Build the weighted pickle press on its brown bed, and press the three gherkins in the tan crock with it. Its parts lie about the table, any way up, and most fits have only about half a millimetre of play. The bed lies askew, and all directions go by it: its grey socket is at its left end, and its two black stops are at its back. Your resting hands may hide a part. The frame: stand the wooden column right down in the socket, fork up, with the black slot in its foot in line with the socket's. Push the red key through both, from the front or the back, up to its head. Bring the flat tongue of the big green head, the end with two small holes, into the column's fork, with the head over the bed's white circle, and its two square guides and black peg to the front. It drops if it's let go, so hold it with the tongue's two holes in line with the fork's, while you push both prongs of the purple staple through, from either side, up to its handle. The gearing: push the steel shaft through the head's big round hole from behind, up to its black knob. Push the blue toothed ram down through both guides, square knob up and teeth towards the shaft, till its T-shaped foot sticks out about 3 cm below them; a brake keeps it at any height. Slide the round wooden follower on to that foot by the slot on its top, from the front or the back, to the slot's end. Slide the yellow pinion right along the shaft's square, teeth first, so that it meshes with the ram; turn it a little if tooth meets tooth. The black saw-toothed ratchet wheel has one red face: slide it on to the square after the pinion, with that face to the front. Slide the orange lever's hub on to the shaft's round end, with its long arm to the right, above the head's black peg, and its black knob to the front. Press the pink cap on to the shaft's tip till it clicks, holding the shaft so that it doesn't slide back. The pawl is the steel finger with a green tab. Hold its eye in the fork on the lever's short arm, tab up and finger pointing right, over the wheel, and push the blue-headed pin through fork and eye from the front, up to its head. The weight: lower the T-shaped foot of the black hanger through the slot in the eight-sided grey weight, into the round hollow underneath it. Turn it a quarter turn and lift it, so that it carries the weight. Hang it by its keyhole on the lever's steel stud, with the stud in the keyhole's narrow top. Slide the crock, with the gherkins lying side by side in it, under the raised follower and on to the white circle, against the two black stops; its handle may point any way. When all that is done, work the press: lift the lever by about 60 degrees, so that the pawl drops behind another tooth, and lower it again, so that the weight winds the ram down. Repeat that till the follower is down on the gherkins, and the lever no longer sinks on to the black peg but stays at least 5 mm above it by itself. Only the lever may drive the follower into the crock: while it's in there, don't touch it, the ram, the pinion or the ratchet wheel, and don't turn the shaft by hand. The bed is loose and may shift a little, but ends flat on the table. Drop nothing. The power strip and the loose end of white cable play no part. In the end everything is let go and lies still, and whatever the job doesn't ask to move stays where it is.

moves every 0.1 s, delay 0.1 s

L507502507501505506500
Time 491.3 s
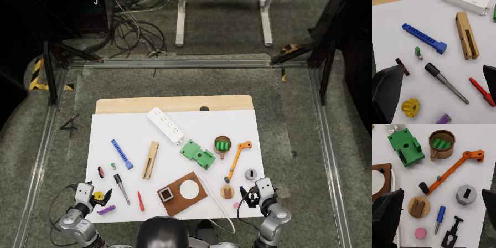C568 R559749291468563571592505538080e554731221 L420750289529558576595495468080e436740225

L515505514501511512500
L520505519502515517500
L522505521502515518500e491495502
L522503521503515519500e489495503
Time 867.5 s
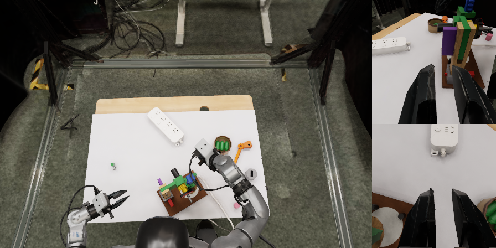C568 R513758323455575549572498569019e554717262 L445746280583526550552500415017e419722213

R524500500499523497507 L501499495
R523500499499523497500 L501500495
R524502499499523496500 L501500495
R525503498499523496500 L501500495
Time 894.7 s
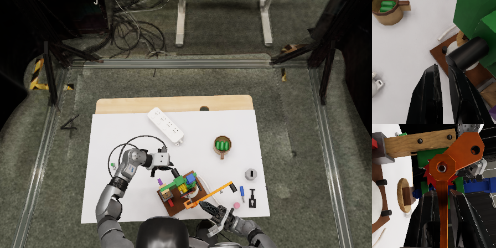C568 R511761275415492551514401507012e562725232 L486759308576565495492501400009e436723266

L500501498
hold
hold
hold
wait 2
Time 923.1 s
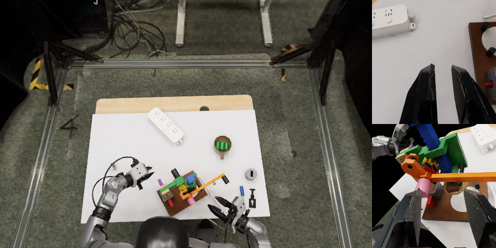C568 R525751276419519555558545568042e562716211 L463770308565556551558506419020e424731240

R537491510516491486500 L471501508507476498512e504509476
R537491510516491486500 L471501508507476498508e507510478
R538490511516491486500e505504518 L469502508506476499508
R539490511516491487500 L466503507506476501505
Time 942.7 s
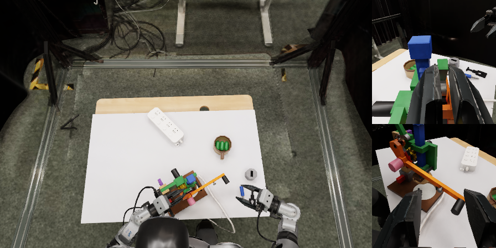C568 R547745283413524542544500590042e569714227 L499738282585506552552506415010e431737220

L498511499
L498514498498499503492
L498514498498499503492
L498514499497500503492
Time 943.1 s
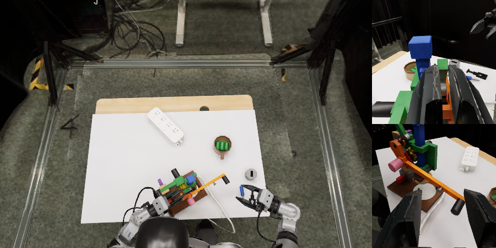C568 R547745283413524542544500590042e569714227 L499739282585504553553507415010e432737220

L500500500500500500492
hold
hold
L499502500
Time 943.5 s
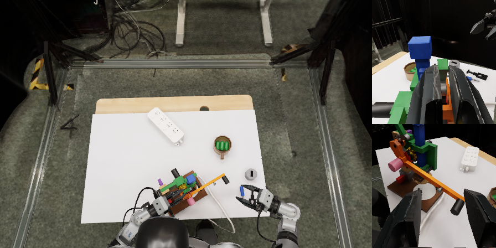C568 R547745283413524542544500590042e569714227 L499739282585504553552506415010e432737219

L499502500
L501500501498500502492
L502498501496501504492
L502498501496501504492
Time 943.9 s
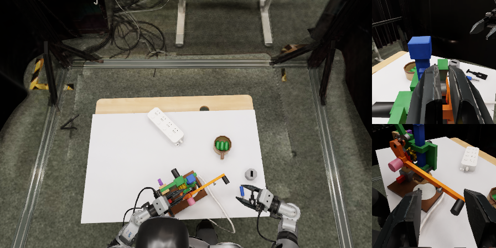C568 R547745283413524542544500590042e569714227 L499738282585506552552506415010e432737220

L501498500498500502492
hold
hold
hold
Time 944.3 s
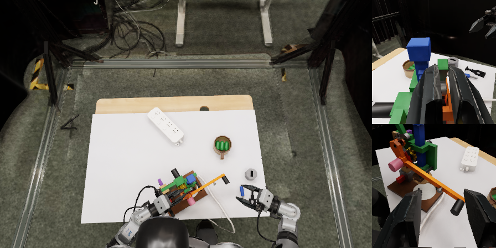C568 R547745283413524542544500590042e569714227 L500738282585508552552506415010e431737221

hold
L500502499
L499503499499501501492
L499504499
L499504500
L498504501
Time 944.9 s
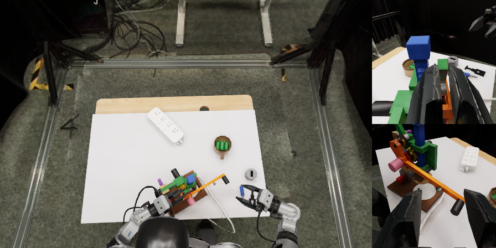C568 R547745283413524542544500590042e569714227 L499739282585509552551505414010e431737221

L498504501
L498506500
L497508500
L498507500
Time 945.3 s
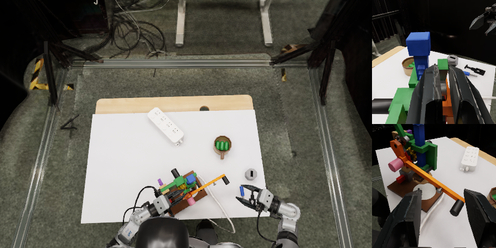C568 R547745283413524542544500590042e569714227 L499740282585509552552504414010e431737220

L498507500
L498508500
L498508499
L499505499
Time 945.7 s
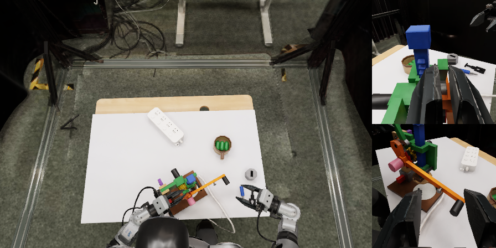C568 R547745283413524542544500590042e569714227 L498742281585509552551505414010e431737220

L499503500
hold
hold
hold
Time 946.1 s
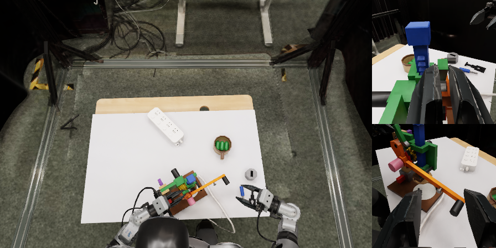C568 R547745283413524542544500590042e569714227 L498742281585509552551505414010e431737219

hold
hold
hold
hold
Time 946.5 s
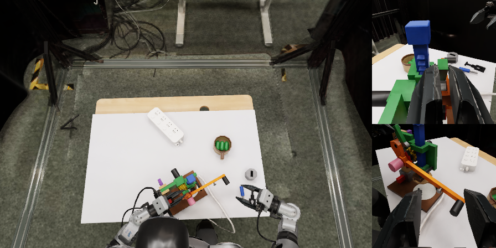C568 R547745283413524542544500590042e569713226 L498743281585509552551505414010e431737219

R502506501495504497500 L500500500
R504512503490509494500 L501500500
R504518503486511491500
R503519505485511491500
R504519505485512491500
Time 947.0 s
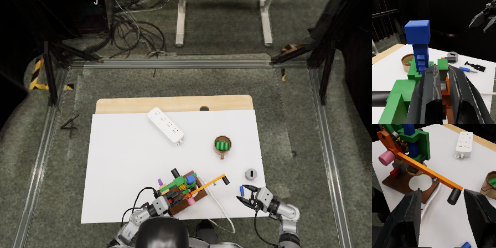C568 R549750284421538548554507584042e570709225 L498743281585509551551505414010e431737219

R505520504485512491500
R505520503485513491500
R505520504485513491500
R505521503484513492500
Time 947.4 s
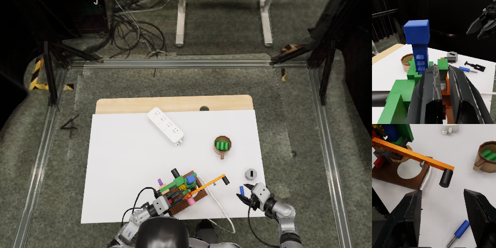C568 R551756286435555552568512572042e572704225 L498743281585510551551505414010e431737219

R505520503484513492500
R506520503484513492500
R506519503485513492500
R506520503484514492500
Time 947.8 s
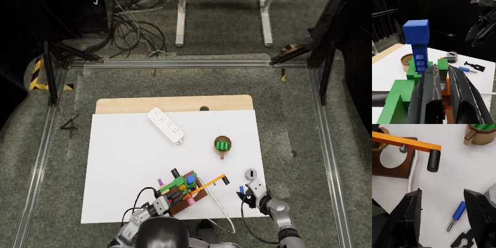C568 R553762288449570550579515559042e573701228 L498743281585510551551505414009e431737219

R507520502484514491500
R507520500483514491500
R508521499483514491500
R507521498483514491500
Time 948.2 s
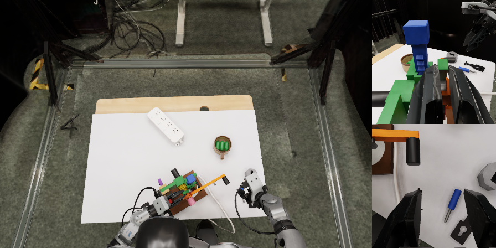C568 R555768290466583544589514542042e572702233 L499743281585510551551505414009e431737219

R507522497483514492500
R509522497483514491500
R511522497483514491500
R511522497483514490500
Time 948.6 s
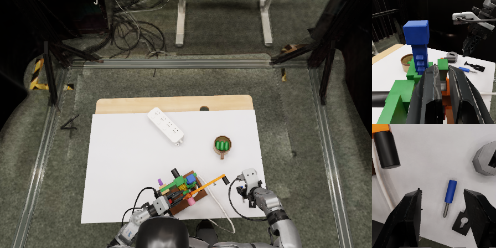C568 R557774292481592534596511526042e570707240 L499743281585509551551505414009e431737219

R511521497483514490500
R509514496488509493500
R507512495492505496500
R505511498496503498500
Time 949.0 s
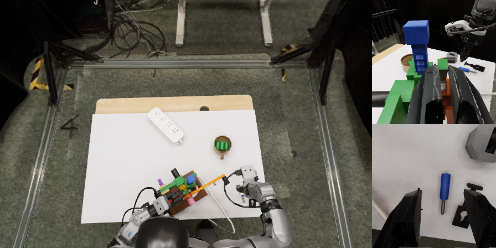C568 R559780291492597521599505513042e567712246 L499743281585509551551505414009e431737219

R502511502497502498500
R503510503498502497500
R505508502498501497500
R504508502498501497500
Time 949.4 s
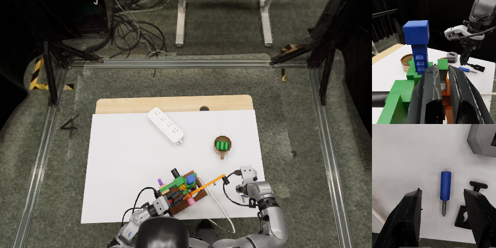C568 R558784291493598518599506510042e566714248 L499743281585509551551505414009e431737219

R504507503499501497500
R502507503
R504504502
R503501503
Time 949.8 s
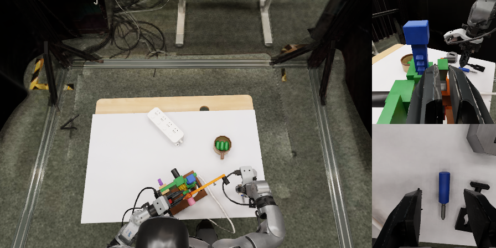C568 R559786291495598517600504508042e564715249 L499743281585509551551505414009e431737219

R502499503
R502499503
R501499503
R502499503
R501499503
R501499503
R501499502
R501499503
R501499503
R501499503
R501499503
R501499503
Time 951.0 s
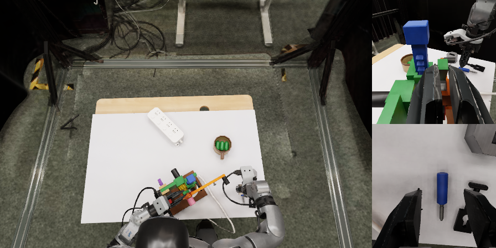C568 R559786292495598517600504508042e564715249 L499743281585509551551505414009e431737219

R501499502
hold
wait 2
R500503501
R500506501
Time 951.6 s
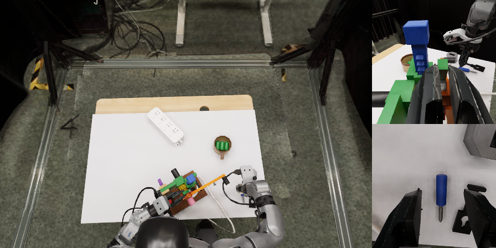C568 R559786292496598518600503509042e564716250 L499743281585509551551505414009e431737219

R500508501
R501508501
R501508501
R501508502
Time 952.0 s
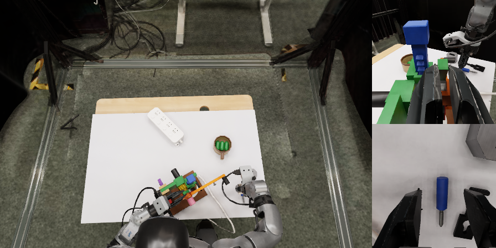C568 R559789292496598518600503509042e563717251 L499743281585509551551505414009e431737219

R500508502
R501506501
R501506500
R501507501
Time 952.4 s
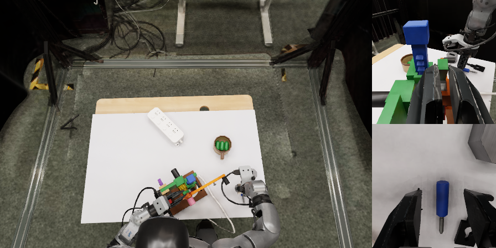C568 R560791293496598518600503509042e562718252 L499743281585509551551505414009e431737219

R500508502
R500509502499500500500
R501506500
R501503499
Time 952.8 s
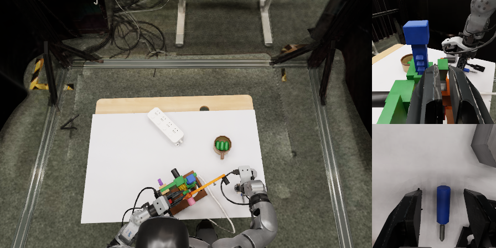C568 R559794294495598517600503508042e560719253 L499743281585509551551505414009e431737219

R502501499
R501500499500499499460
R501500499500499499460
R500500500500499500470
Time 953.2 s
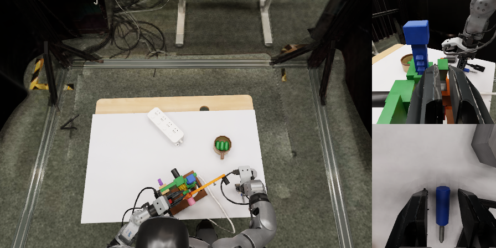C568 R559794294495598517600503509014e560719253 L499743281585509551551505414009e431737219

R501500499500500500487
R502501499500500500487
R502500499500500499487
R502500499
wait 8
R499489499
R499477499501499500490
R493473498507495501490
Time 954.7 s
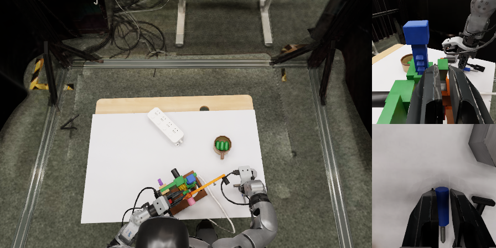C568 R561791293498599517600500510014e562718251 L499743281585509551551505414009e431737219

R484476499513490502490
R480481500517486503490
R478481504520484503490
R480483505520483503490
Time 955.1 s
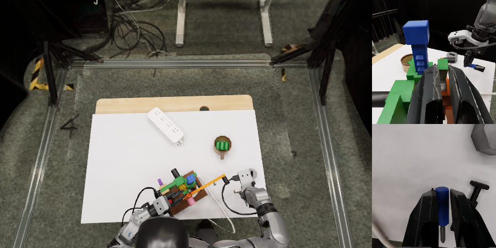C568 R557786288493596529597500523014e567714242 L499743281585509551551505414009e431737219

R482484505520482502490
R483484505519482502490
R483485503519481501490
R484485502518481501490
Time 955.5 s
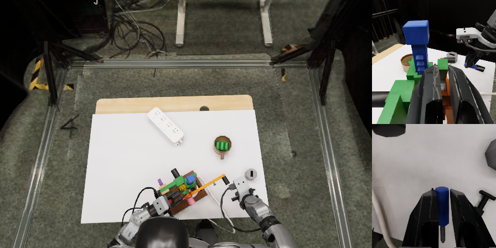C568 R553782287484588544591496542014e570711234 L499743281585509551551505414009e431737219

R484486500517480502490
R484488498515480502490
R484488496515479502490
R486489495514479501490
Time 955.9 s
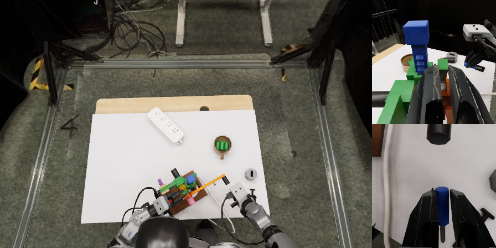C568 R547778286470579554579489560013e571708229 L499743281585509551551505414009e431737219

R488490494513479500490
R487491493512479500490
R488492492511479500490e498504491
R488492491511479500490e497505492
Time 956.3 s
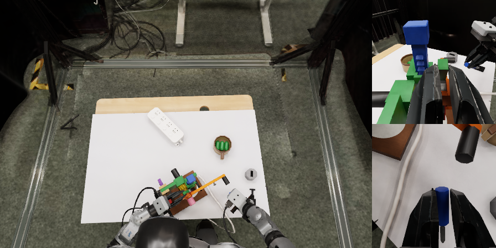C568 R543775284456571555563480575013e571708227 L499743281585509551551505414009e431737219

R489491492511479500490
R490490493511479499490
R489492491510479500490
R488491492509479500490
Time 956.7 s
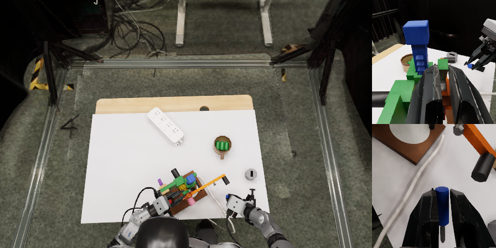C568 R540772281442564551542470586013e570709226 L499743281585509551551505414009e431737219

R488492491509478499490
R489493489508478499490
R490494488507478498490
R489494488507479498490
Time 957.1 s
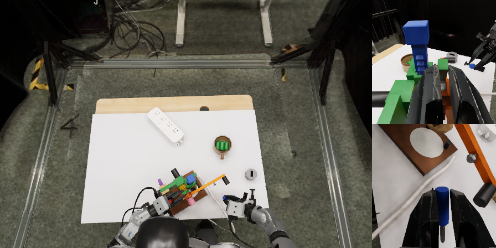C568 R536769279431560540518460590013e570711229 L499743281585509551551505414009e431737219

R489494488506479498490
R490494489506478498490
R490494489506478497490
R490495488506478497490
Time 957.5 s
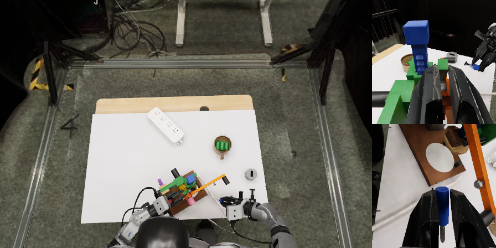C568 R532766276424559526493452588013e570711232 L499743281585509551551505414009e431737219

R490495487506479496490
R491495488506479496490
R491495488505479496490
R490492491506478496490
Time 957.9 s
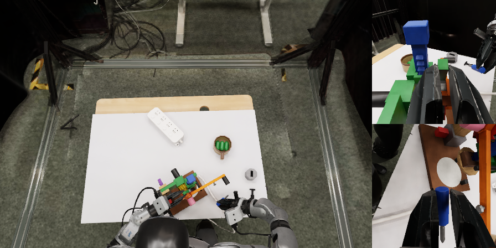C568 R529764273422561511470446579013e570711235 L499743281585509551551505414009e431737219

R490493489505478495490
R490494488505478495490
R490494489506478495490e499502507
R490494490506478495490
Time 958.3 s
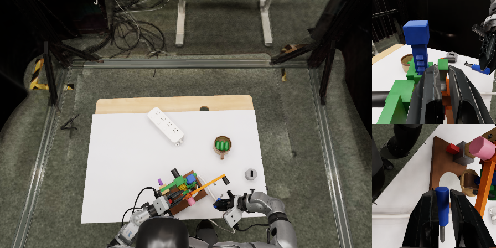C568 R526762270425566495447444564013e570710239 L499743281585509551551505414009e431737219

R490492492506479495490
R490492493507479494490
R490493490506479494490
R490494490506479494490
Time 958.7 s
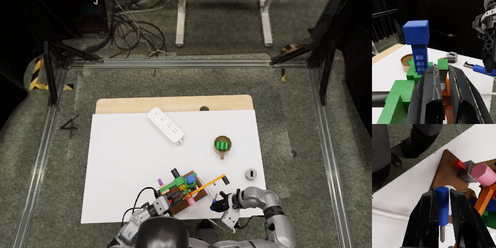C568 R523760268433572483429444543013e569710243 L499743281585509551551505414009e431737219

R490493491505479493490
R490493490505479493490
R490493490505480493490
R489492490505480494490
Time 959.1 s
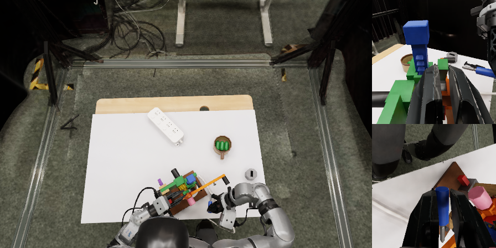C568 R520758265446580473416449519013e568709247 L499743281585509551551505414010e431737219

R488492491506480494490
R488492491505480494490
R487492490505480494490
R488492490505480494490
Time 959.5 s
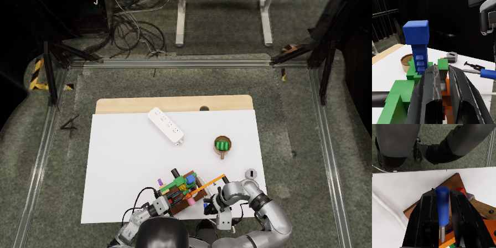C568 R517755263461587469410458493013e566707253 L499743281585509551551505414010e431737219

R488492489505481494490
R488492490505481493490
R488492491505481493490
R489494494503485495490
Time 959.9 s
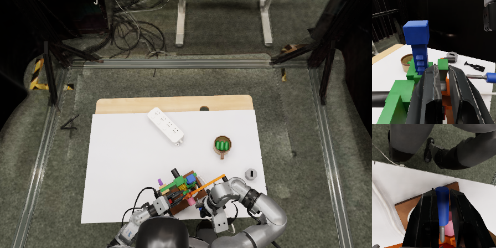C568 R514753262477593470411468468013e563706259 L499743281585509551551505414010e431737219

R491496497501490496490e490491518
R492496500500493498490e491488517
R492497501500494498490
R493499500500495498490
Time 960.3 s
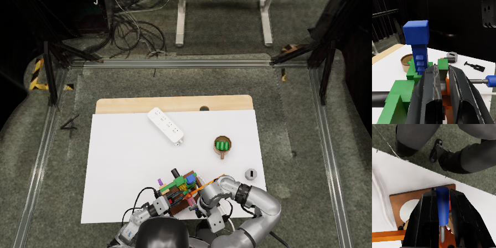C568 R511751262485594471414473457013e560704264 L499743281585509551551505414010e431737219

R494499501500497499490
R496499501e496496505
R497498500e498496503
R497498500
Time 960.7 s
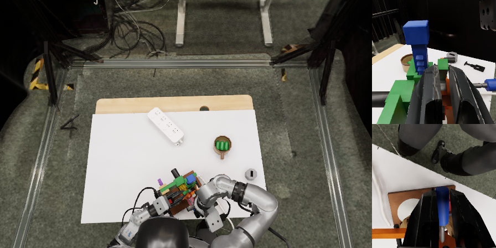C568 R510751262487595471415474455013e558704266 L499743281585509551551505414010e431737219

R498499500
R498499500
R498499500
R498499500
R498499500
R498499500
R498499500
R498499500
R498499500
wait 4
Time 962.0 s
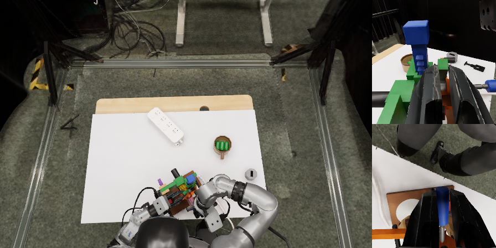C568 R510751262486595471415474455013e558703267 L499743281585509551551505414010e431737219

hold
hold
R498499503501501499490
R496499505
R496500505501501498490
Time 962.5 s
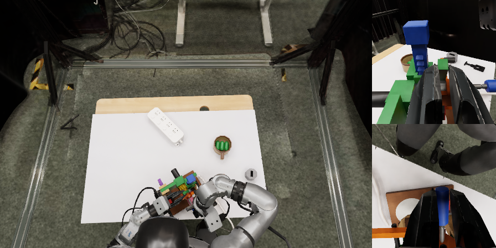C568 R509751263486595472414474455013e557703267 L499743281585509551551505414010e431737219

R499501502e498493504
Re500493502
R502501499
R502502499
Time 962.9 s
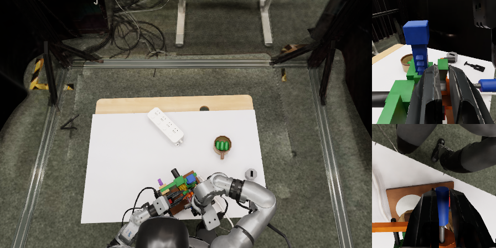C568 R508750263487595472414475456013e556701269 L499743281585509551551505414010e431737219

R502502500
R502502500
R502502500
R502502500
R502502500
R502502500
R502502500
hold
